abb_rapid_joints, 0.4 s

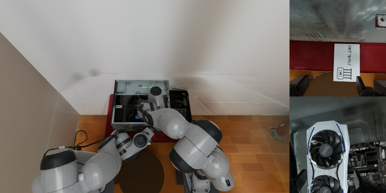R joints -76 -24 116 -137 36 148 115, 411 -47 78, 9 0 -100, -97 21 -8, 89. L joints -6 -21 -71 -168 -23 163 -56, 177 39 67, 24 0 -97, 1 -100 0, 89. Camera -89 17 1222, 48 0 -88, 0 -100 0
T_ROB_R: MoveAbsJ [-75.8,-23.9,116.4,-137.3,35.7,148.0,114.9], vmax, fine, tool0;
T_ROB_R: g_MoveTo 89.4;
T_ROB_L: MoveAbsJ [-6.1,-20.9,-71.4,-167.8,-23.1,162.5,-55.7], vmax, fine, tool0;
T_ROB_L: g_MoveTo 88.9;

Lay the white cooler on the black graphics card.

T_ROB_R: MoveAbsJ [-77.4,-27.3,118.1,-135.5,37.5,148.3,113.8], vmax, fine, tool0;
T_ROB_R: g_MoveTo 89.6;
T_ROB_L: g_MoveTo 89.3;
